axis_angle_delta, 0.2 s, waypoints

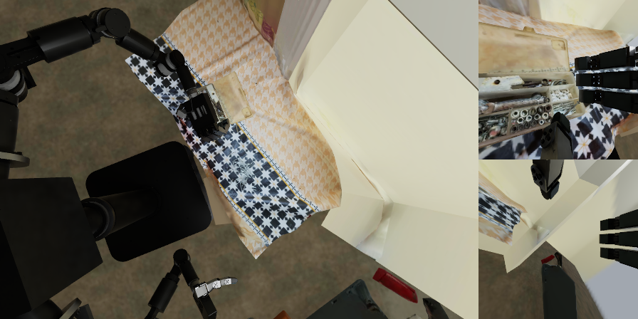R 344 -468 196, 92 0 -39, -1 100 -3, 114, tips -112 -40 144, -161 -174 131, -136 -196 131, -109 -214 123. L 477 207 60, 34 12 -93, 59 -80 11, 38, tips -111 64 132, -110 113 126, -83 128 126, -58 146 124. Camera 519 -35 1200, 2 4 -100, 93 -37 0

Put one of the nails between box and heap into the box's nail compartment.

right position: 0.0 0.0 0.0; rotation: -0.95 0.27 -0.14 0.1; index: 0.1 0.1 0.0; middle: 0.1 0.1 0.0; ring: 0.0 0.0 0.0
left position: -0.1 0.0 0.0; rotation: -0.97 0.07 0.23 0.1; gripper: 6.5; thumb: 0.0 -0.6 0.4; index: -1.5 2.0 0.8; middle: -1.7 2.3 0.9; ring: -1.7 2.4 0.5
